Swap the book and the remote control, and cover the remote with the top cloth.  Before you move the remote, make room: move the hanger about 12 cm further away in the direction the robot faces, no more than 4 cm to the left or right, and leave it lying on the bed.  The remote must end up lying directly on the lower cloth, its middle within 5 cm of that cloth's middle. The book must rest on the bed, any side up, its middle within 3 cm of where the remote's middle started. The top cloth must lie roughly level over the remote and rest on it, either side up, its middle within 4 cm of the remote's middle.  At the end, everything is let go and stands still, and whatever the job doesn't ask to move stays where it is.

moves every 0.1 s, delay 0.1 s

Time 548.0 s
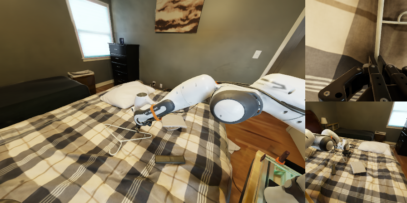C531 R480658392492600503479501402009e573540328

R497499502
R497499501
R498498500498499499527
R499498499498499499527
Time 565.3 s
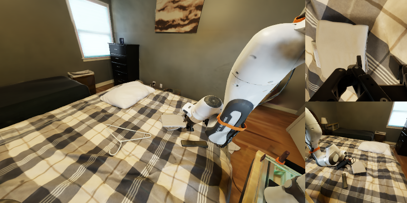C531 R568628387498587550500550413050e581486296

R492499520510501499500
R495499518509501499500
R495498518509502499500
R496498515508502499500
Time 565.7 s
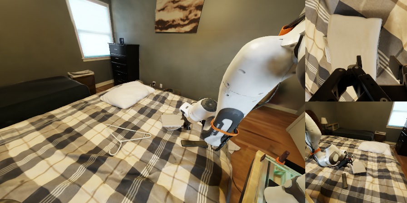C531 R565627391498583556501556417050e574492292

R496499514507502499500
R497499513506501499500
R497498513506501499500
R498498513506501499500
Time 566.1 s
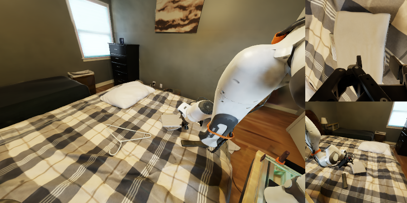C531 R562626394498580560501560420050e571496289

R500499510505502499500
R501500507504502499500
R503500505503502499500
R503500504
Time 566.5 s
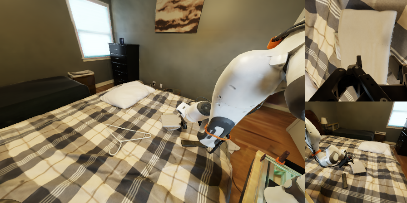C531 R561626395499578563501563422050e569498288

R504500504
R504500504
R503500503
R502501502
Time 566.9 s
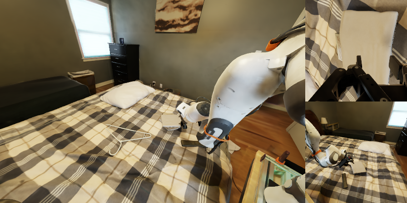C531 R562626396500577564499564423050e568499287

hold
hold
hold
hold
